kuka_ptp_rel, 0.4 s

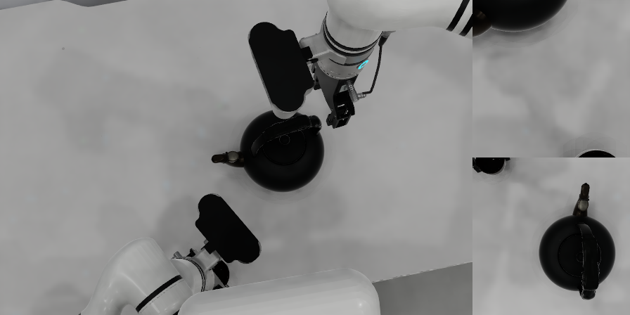R joints 75 79 -133 -73 -92 -89 137, 365 -136 227, 0 0 -100, 99 13 0, 48. L joints -15 -119 140 106 -19 -88 -2, 181 60 40, 9 -15 -99, -87 -49 0, 50. Camera 97 37 1018, 26 -5 -96, -18 -98 0

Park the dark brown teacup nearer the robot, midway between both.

R: GRIP(47.0)
L: PTP_REL {A1 -2.55, A2 1.81, A3 3.50, A4 -2.68, A5 -1.28, A6 4.39, A7 -4.05}
L: GRIP(37.6)
